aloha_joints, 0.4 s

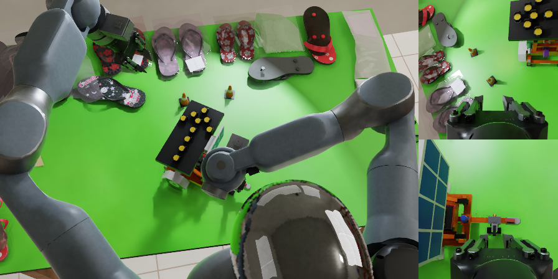R joints -153 -69 105 116 159 43 85, 354 -25 105, 23 -13 -96, -58 -82 -3, 25. L joints -51 -63 95 -52 -43 -20 69, 661 144 278, 10 -38 -92, -80 51 -30, 35. Camera -38 104 1206, 43 -8 -90, -18 -98 0
[-0.896, -1.102, 1.652, -0.914, -0.746, -0.350, 1.205, 0.34, -2.678, -1.204, 1.831, 2.021, 2.776, 0.759, 1.490, 0.24]

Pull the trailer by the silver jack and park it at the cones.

[-0.896, -1.102, 1.652, -0.914, -0.746, -0.350, 1.205, 0.33, -2.703, -1.220, 1.825, 1.980, 2.784, 0.766, 1.484, 0.24]
